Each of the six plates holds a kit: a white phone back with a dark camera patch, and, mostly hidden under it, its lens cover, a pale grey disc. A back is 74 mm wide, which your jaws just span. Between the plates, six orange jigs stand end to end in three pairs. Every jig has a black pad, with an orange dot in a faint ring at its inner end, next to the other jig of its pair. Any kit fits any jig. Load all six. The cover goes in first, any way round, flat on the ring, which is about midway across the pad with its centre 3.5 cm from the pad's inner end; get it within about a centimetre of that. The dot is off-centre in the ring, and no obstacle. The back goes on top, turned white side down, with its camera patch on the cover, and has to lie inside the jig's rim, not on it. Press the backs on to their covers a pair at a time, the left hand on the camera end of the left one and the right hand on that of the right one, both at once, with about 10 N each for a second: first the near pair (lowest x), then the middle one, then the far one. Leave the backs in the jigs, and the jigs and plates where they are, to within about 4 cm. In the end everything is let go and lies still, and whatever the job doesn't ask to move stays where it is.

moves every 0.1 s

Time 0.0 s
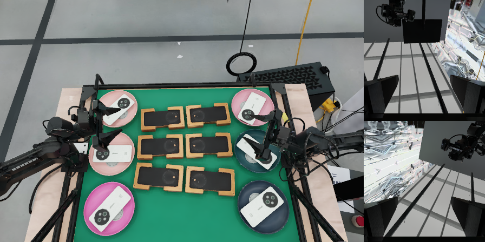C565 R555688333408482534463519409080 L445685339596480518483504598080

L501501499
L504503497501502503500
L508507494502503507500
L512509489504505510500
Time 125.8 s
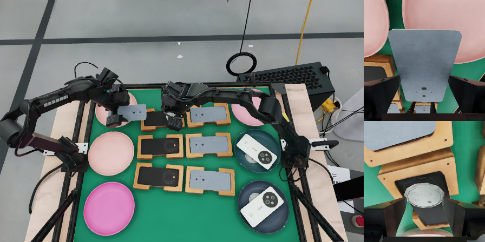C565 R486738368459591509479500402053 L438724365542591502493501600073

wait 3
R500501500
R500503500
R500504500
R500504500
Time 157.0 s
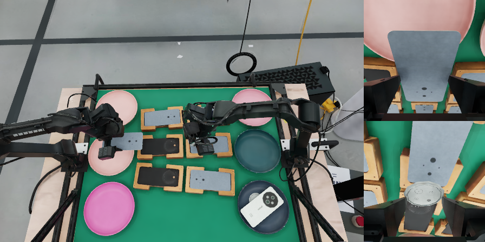C565 R509729335464593494519501402052 L436724332543590500497502600073

R440515499499517504490
R449516497499515504490
R459515496499512503490
R471513496499508502490
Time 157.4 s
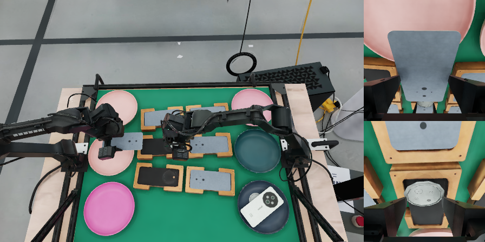C565 R488735334460591501498500400052 L436724332543590500497502600073

R483508498499505501490
R493504499
hold
hold
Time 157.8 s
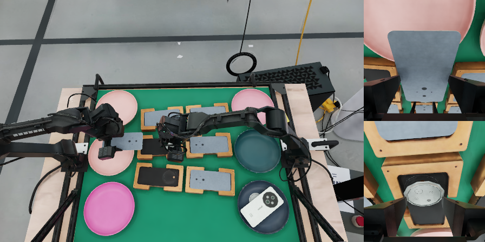C565 R484737333459591502494500400052 L436724332543590500497502600073

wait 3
R500502500
R500504501
R500505500
R500503500
R500503500
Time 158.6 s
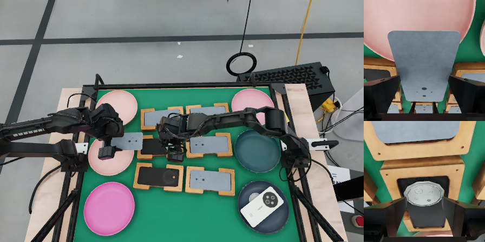C565 R484739333459591502494500400052 L436724332543590500497502600073

R500504500
R500505500
R500504500
R500503500
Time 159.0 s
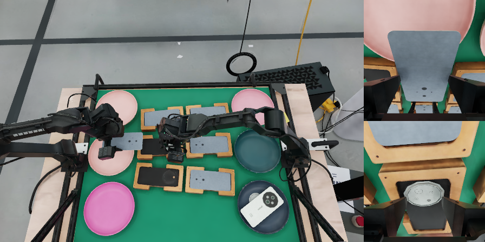C565 R484741333459591502494500400052 L436724332543590500497502600073

R500503500
R500502500
R500500500
R500500500
hold
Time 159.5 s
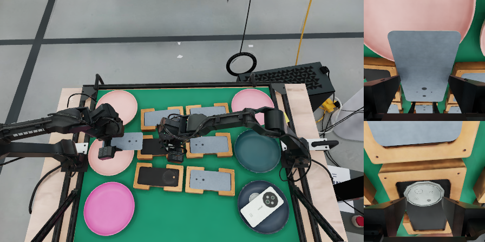C565 R484741333459591502494500400052 L436724332543590500497502600073

hold
hold
hold
R500500501500500500514
R500499500500500501508
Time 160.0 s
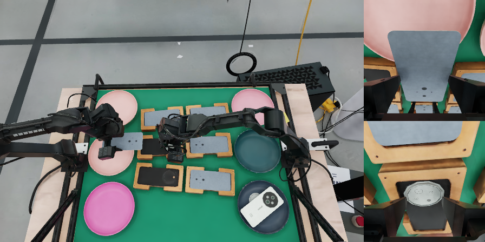C565 R484741333459591502494500400052 L436724332543590500497502600073

R500500500500500500506
hold
hold
hold
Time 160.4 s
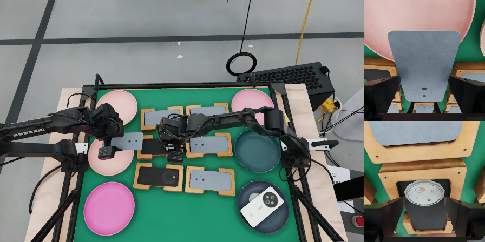C565 R484741334459591502494500400059 L436724332543590500497502600073

R500492500
R500482500
R513470491504492500521
R527464483507485500521
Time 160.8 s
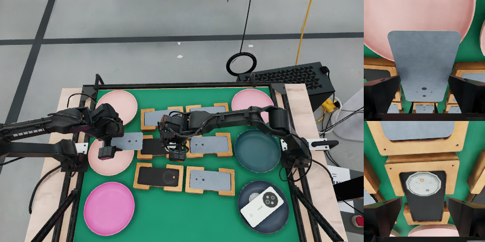C565 R487732332459591502500502400072 L436724332543590500497502600073

R535468477509481499513
R535472477509481499500
R521485486506488500500
R507495496502496500500
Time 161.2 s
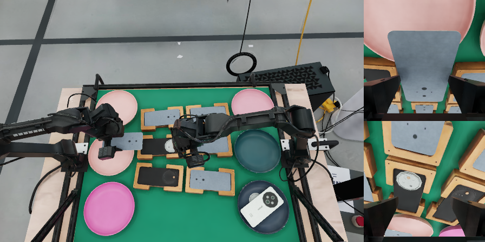C565 R498723324458591502522512403079 L436724332543590500497502600073

hold
hold
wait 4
R501500499
R502501497501497499500
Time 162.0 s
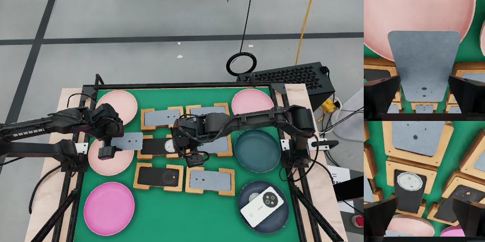C565 R498723325459591502521512403079 L436724332543590500497502600073

R504502494502494498500
R505503490503491498500
R507505486504488497500
R509505483504485496500
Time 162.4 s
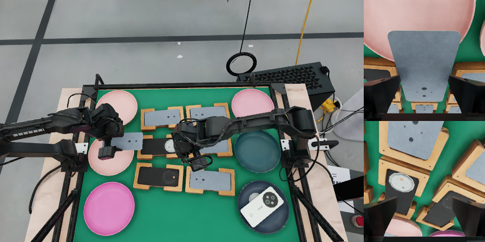C565 R500724321461592501531514406079 L436724332543590500497502600073

R511506480505482495500
R513507479506480494500
R514508476506477494500
R516508474506475494500
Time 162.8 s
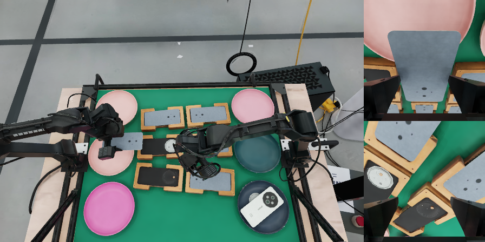C565 R504727313468595498557518420079 L436724332543590500497502600073

R519508474506473494500
R521508473506471494500
R523509473506469493500
R524508472506467493500
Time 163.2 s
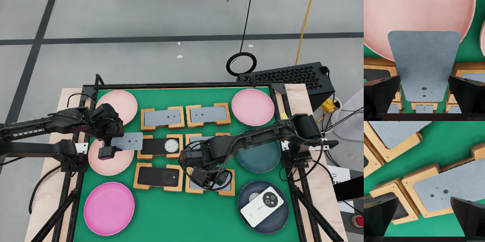C565 R514731301479598494588516455079 L436724332543590500497502600073

R527508472506466493500
R528508473506465493500
R530508474505464493500
R532507475505463493500
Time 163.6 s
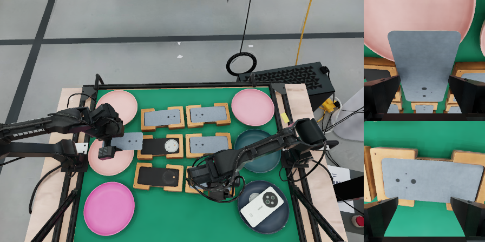C565 R525733291492599494600509503079 L436724332543590500497502600073

R533507476504463493500
R533506478503462492500
R534506480503462492500
R535505482502462492500
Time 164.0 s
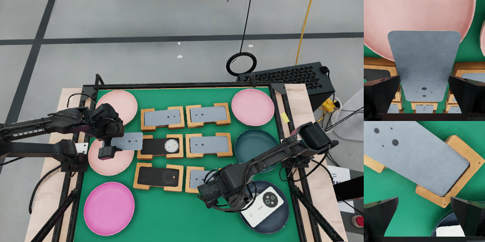C565 R539736282505600497585498553079 L436724332543590500497502600073

R535504484501463492500
R534503487501463492500
R534503488500463491500
R533502490500464491500
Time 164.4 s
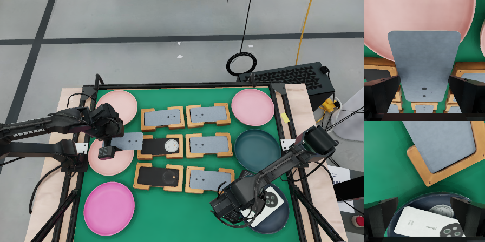C565 R552737277516599503547490588079 L436724332543590500497502600073

R532501492499466491500
R532501493499467492500
R531500495499469492500
R528500497498471491500
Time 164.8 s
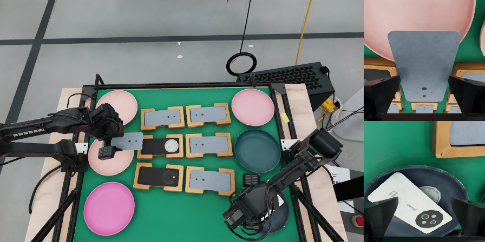C565 R565737275525596510503488599079 L436724332543590500497502600073

R526499498498472491500
R524499499498474492500
R523499500498476492500
R520499501498479493500
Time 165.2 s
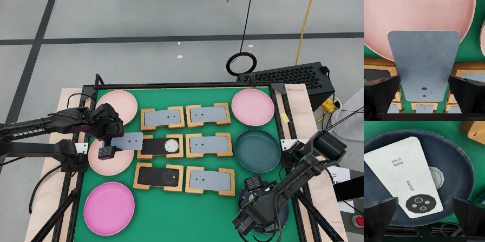C565 R574737274531593517468493595079 L436724332543590500497502600073

R518499500498481493500
R516499501498483494500
R513499501499486495500
R510499501499489496500
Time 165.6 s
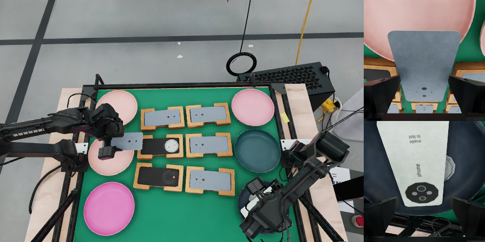C565 R580736275534591523448498585079 L436724332543590500497502600073

R507499500499493497500
R504500501500496498500
R502500500
hold
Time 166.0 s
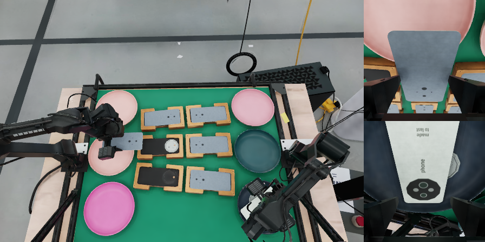C565 R582736275535591524444500583079 L436724332543590500497502600073

hold
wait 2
L504500501
L515500502
L529501505
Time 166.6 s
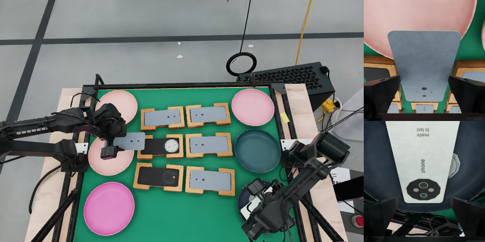C565 R582736275535591524444500583079 L439724332542591499498502600073

L541504505
L550510504
L554516501
L554520498
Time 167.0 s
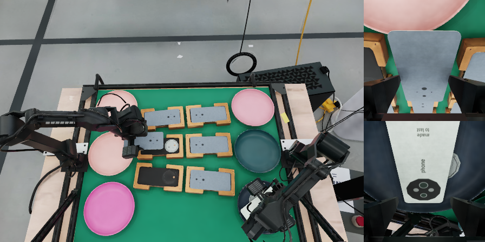C565 R582736275535591524444500583079 L457728334542591499498502600073

L548522496
L537521495
L523514496
L509506498
